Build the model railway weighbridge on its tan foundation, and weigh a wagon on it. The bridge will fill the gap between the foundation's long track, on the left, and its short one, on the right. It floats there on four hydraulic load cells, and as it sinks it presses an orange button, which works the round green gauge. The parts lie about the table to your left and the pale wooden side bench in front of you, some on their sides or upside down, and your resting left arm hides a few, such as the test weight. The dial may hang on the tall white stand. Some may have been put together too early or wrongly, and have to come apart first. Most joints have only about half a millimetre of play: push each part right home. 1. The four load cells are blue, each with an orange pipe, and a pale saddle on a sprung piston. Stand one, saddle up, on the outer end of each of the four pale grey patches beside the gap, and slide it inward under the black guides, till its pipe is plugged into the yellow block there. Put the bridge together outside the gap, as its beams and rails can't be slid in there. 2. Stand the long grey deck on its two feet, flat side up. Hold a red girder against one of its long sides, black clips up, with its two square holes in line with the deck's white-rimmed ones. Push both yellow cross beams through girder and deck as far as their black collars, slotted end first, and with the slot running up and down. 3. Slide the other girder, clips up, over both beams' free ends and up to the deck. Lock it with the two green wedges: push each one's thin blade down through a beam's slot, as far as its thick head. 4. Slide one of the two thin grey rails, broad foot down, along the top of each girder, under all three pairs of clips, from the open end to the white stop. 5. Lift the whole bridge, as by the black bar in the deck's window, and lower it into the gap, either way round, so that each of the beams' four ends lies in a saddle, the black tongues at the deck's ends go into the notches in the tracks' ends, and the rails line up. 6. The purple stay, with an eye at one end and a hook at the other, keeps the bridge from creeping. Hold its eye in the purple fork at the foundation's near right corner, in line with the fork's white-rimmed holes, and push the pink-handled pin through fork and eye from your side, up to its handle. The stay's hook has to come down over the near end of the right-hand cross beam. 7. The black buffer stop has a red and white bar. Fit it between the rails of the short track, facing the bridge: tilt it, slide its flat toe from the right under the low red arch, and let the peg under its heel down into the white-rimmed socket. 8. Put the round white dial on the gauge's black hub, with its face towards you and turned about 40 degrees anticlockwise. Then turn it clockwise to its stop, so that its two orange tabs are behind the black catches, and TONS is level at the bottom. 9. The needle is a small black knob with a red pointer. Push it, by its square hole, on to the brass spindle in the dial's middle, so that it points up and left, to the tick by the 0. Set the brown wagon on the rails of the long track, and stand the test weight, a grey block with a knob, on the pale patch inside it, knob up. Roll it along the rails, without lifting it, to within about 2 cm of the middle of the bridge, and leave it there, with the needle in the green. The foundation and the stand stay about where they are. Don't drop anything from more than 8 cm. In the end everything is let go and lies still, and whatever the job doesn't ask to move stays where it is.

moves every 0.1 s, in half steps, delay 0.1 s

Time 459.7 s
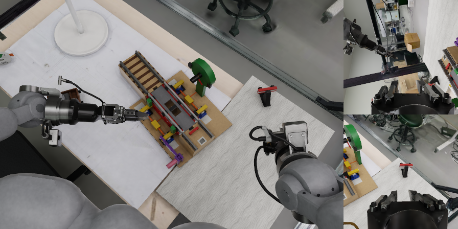C568 R565698316516576563597476504024e587572216 L482692325599516499485597519038e363627271

L489490542515498516500e510450523
L491490542515500518500e512446524
L499486541515502518500e515446530
L507486541515502516500e518446535
L515484540517504515500e523448539
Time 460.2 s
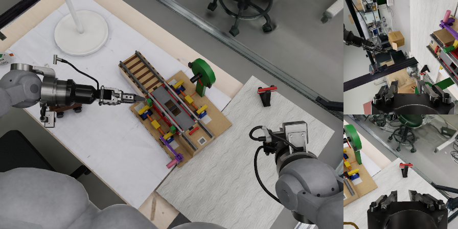C568 R565698316516576563597476504024e587572216 L481689336596529503471590532038e366614277

L522484537517506515500e525450542
L534482533516506511500e528454546
L543484527514508510500e531460550
L550486522512510510500e533466551
L558486521511508506500e533472553
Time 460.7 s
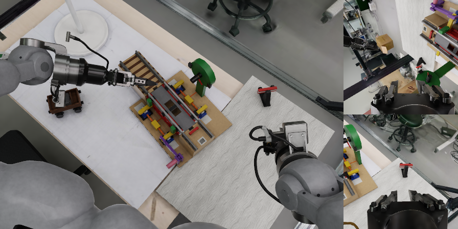C568 R565698316516576563597476504024e587572216 L489685345592539503464581546038e373602289

L564488516511508504500e535478553
L568492505509510503500e535484553
L571490502508510501500e535490553
L573490498506508499500e533496551
L572490494504508497500e530502548
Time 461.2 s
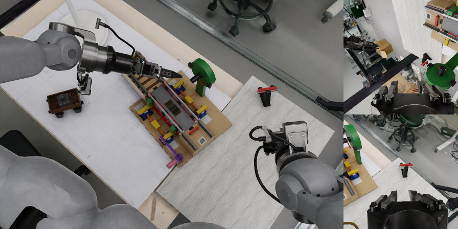C568 R565698316516576563597476504024e587572216 L506681348591541500466576556038e382598302

L571492490503506495500e530506546
L567492491503504493500e527510542
L563492487499506494500e525512538
L557492488499504494500e522514535
L550492494499502494500e519514529
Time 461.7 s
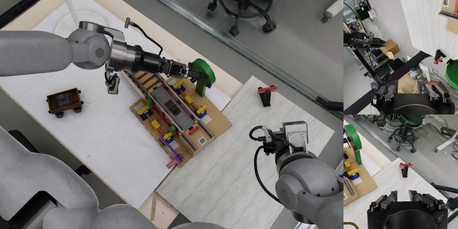C568 R565698316516576563597476504024e587572216 L523679346593537497472576559038e389600312

L543492491499502494500e517514526
L537492494e512514520
L532494495499500496500e509514517
L525494494e509512515
L517498495497500496500e506508509
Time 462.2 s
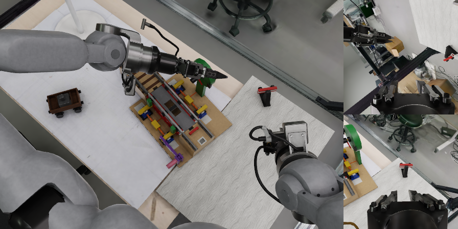C568 R565698316516576563597476504024e587572216 L533677345594533496476577559038e392603318

L510496498e503504506
Le500502502
hold
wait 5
L497508509503500504500e504494501
L490526534508500513500e520478509
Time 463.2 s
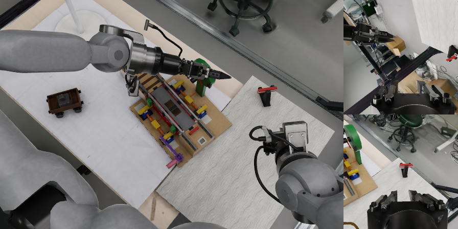C568 R565698316516576563597476504024e587572216 L535676345595531496477578558038e394603320

L479550568517502526500e543458517
L474568600524504536500e572444528
L478576619530506546500e598442538
L495576625533512549500e625448546
L522574620533520549500e651464553
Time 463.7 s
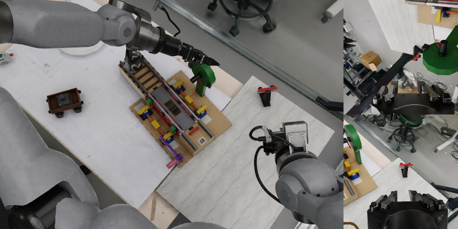C568 R565698316516576563597476504024e587572216 L530692366582558501460556572038e411594326

L556576604532524547500e670490554
L594580575529528542500e681516550
L626588539524532534500e684544542
L647598503519532527500e677568529
L651600470514530520500e661582515
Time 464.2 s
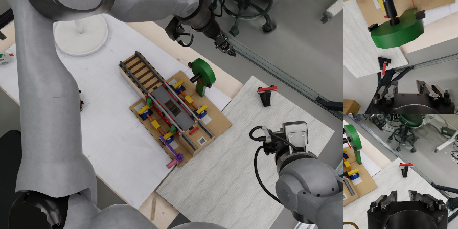C568 R565698316516576563597476504024e587572216 L550713384555583502466520592038e453595337

L643598447509526515500e638588503
L623586438504520510500e611584495
L594566443501516506500e580568491
L555540464500510502500e547542492
L522514488e518516497
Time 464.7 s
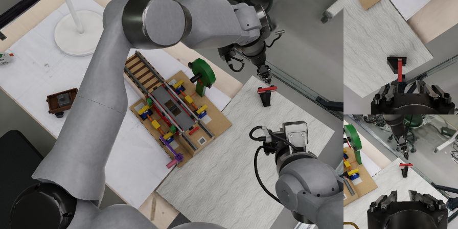C568 R565698316516576563597476504024e587572216 L580734371546589497482513598038e482613338

L504502501
hold
hold
hold
L509514494
L514526489
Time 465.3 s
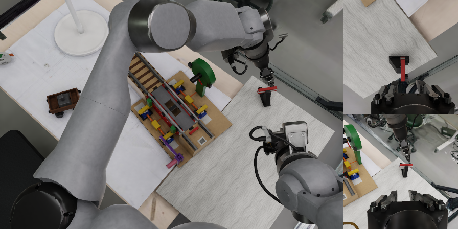C568 R565698316516576563597476504024e587572216 L582736370546589497483512598038e484615337

L514528487
L511522494
L512518500
L510516498
L508510497e495518505
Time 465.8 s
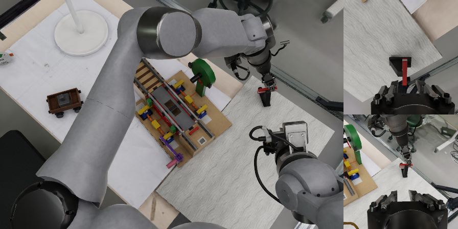C568 R565698316516576563597476504024e587572216 L584741369546589497483512598038e487620337

L508508499e493518505
L508510499
L504512499
L506512499
L506510499
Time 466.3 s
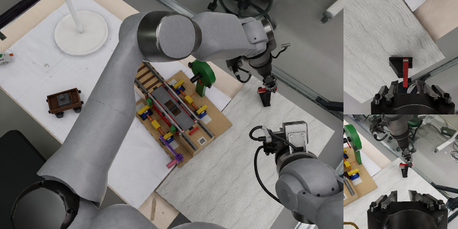C568 R565698316516576563597476504024e587572216 L586744369546589496483513598038e487623338

L504506497
hold
L502500500502502500462
L502500500502502500462
L500500500500500500475
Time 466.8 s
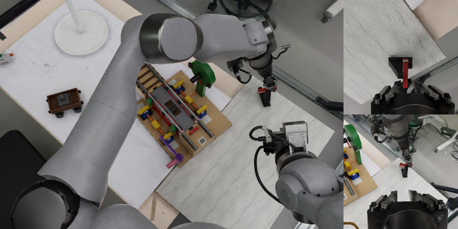C568 R565698316516576563597476504024e587572216 L587745368546589497484512598022e488624337

L500500500500500500484
L500500500500500500484
L500500500500500500484
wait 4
L500472500
L500444500
L489420498500496500490
L478414490500492500490
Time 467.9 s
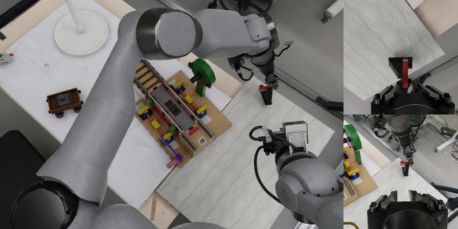C568 R565698316516576563597476504024e587572216 L586738368546589497483512598017e485619337

L456420467500486498490
L437428452500480498490
L433456442498480500490
L442474443498484500490
L442486445498484500490
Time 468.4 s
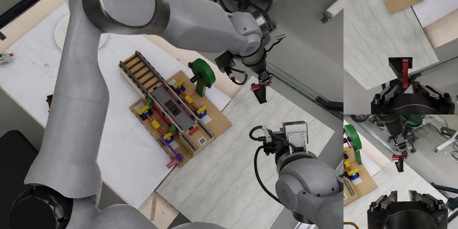C568 R565698316516576563597476504024e587572216 L573722361546589505467511594018e469601338

L464490470498490498490
L462496468498490498490
L448498466500484500490e462474492
L437498454498482500490e458472491
L460498470498490500490
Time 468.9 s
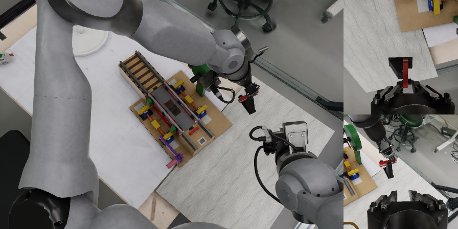C568 R565698316516576563597476504024e587572216 L561721352545589511454512588018e457595338

L460500470498490500490
L450498468500484500490
L438500456498484502490
L462500470498490500490
L462500470500494500490
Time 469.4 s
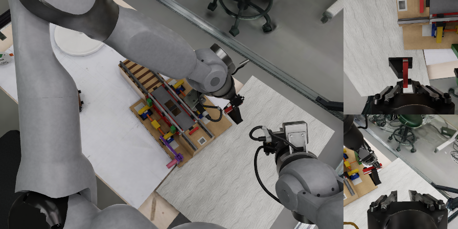C568 R565698316516576563597476504024e587572216 L550721344543589516444513582018e448592337

L448500466500490500490
L437502454498490500490
L463502472
L463500472
L452498470
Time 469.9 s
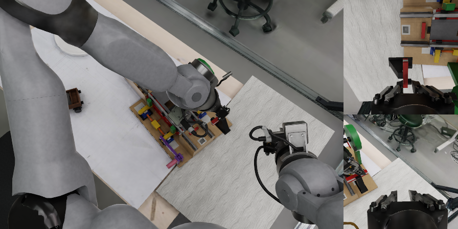C568 R565698316516576563597476504024e587572216 L539721337542589518438513578018e440591336

L447500462
L461500472
L473510482
L480518491
L481522493
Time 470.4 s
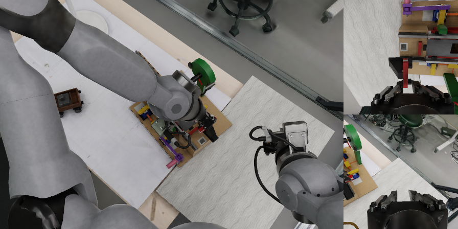C568 R565698316516576563597476504024e587572216 L529722331542589519439513578018e432591334

L485518494
L487516494
L491512493
L491510493
L491510495
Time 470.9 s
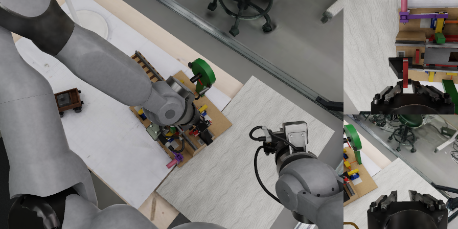C568 R565698316516576563597476504024e587572216 L526726330542589519438513578018e431593335

L491510497
L493510497
L495506497
L497502496
hold
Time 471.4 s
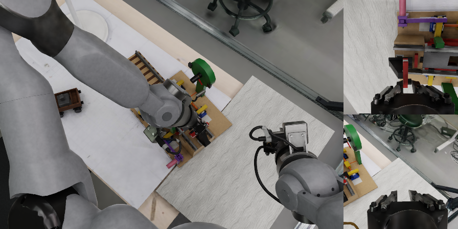C568 R565698316516576563597476504024e587572216 L524728329541589518438513578018e431594336

hold
hold
L496506503500498500490
L493510505502498502490
L489508508
L491504510
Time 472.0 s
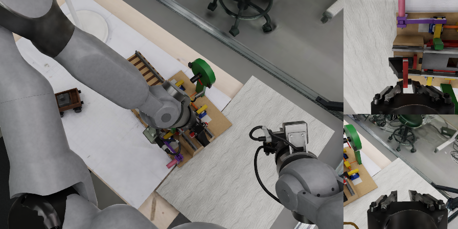C568 R565698316516576563597476504024e587572216 L523729330541589519438512577018e431595336

L492502512
L492500512
L492500512503500504490
L492502512505500505490
L493502507
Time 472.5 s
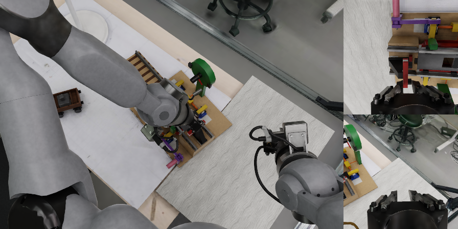C568 R565698316516576563597476504024e587572216 L522729332540589520438510578018e430595335

L497500505
hold
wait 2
L500500500507500505490
L502502500510500509490
L507502495510500509490
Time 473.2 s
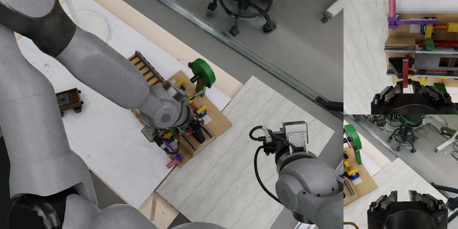C568 R565698316516576563597476504024e587572216 L521730333537590524437505578018e433594336

L507502495512500508490
L503502495507502505490
hold
hold
hold
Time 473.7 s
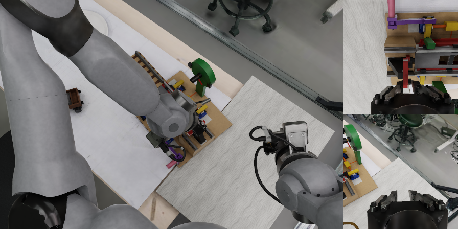C568 R565698316516576563597476504024e587572216 L522730332533590529437498578018e441592336

L502502500500500500514
L502502500500500500512
L502500500500500500509
hold
hold
hold
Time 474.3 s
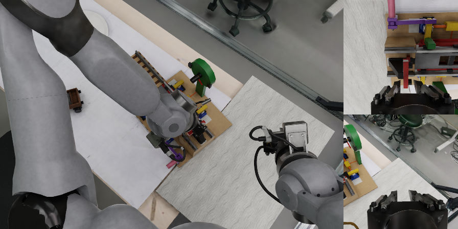C568 R565698316516576563597476504024e587572216 L522730332533590529437498578028e440592336

hold
L491476493
L481452485
L479436481
L481432481
L490418490
L495408495
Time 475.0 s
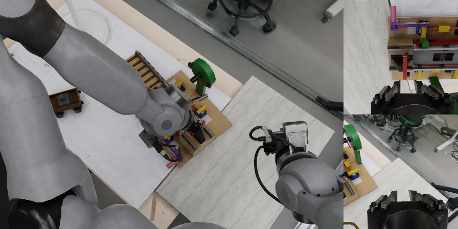C568 R565698316516576563597476504024e587572216 L518716329532590529437498578028e430586330

L502442502
L505480503
hold
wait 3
L501500506499498496500e492504499
L507500531500492488500e477510498
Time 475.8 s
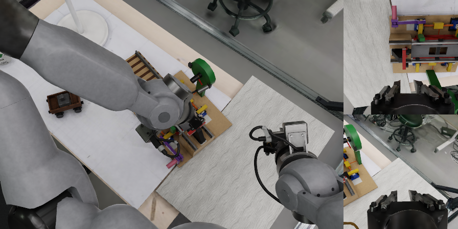C568 R565698316516576563597476504024e587572216 L518707329533590529437498578028e421582324

L511498565500484476500e461520497
L508498594502480465500e442530494
L496500610503480461500e432542491
L482506611505480459500e427552490
L469512603507484458500e427560488
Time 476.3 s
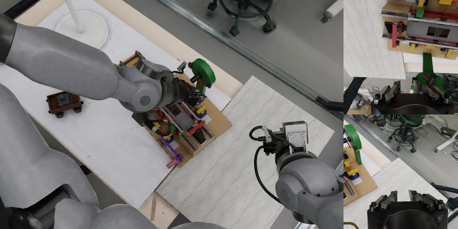C568 R565698316516576563597476504024e587572216 L521705349554576536430516570028e409589323

L459522578508490462500e431564485
L452528553506496466500e437566486
L457532522505502471500e447564487
L462534504506502475500e460558489
L472530491503504483500e472546493
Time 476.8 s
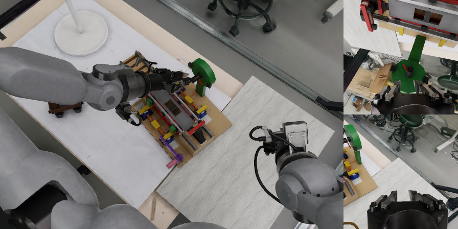C568 R565698316516576563597476504024e587572216 L514709362575551542437534570028e393604320

L482522489501504492500e483526495
L492506499e493510497
L496502503
L499498504
hold
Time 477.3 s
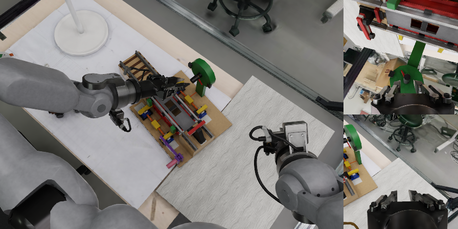C568 R565698316516576563597476504024e587572216 L511712360579546541441537572028e389611319

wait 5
L511506506
L520512511
L522512510
L518508509
L511502506
L509502507
